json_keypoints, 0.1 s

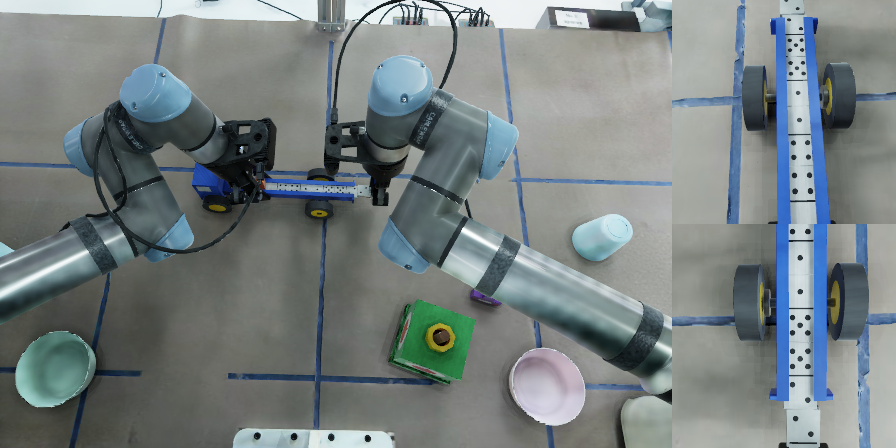R 545 -100 54, 0 0 -100, 100 -2 0, 21. L 549 115 42, 0 -34 -94, -100 1 -1, 33. Camera 195 -22 807, 35 0 -94, 2 -100 1
{"right": {"points": [544.9, -100.0, 174.1, 524.0, -99.6, 54.2, 565.5, -100.6, 54.1]}, "left": {"points": [548.1, 156.4, 155.0, 521.9, 115.4, 42.1, 575.2, 114.7, 42.6]}}

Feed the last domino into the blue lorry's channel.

{"right": {"points": [543.1, -96.2, 174.1, 532.8, -95.9, 54.1, 553.1, -96.3, 54.1]}, "left": {"points": [548.3, 156.5, 155.0, 538.7, 115.4, 42.2, 558.8, 115.1, 42.4]}}
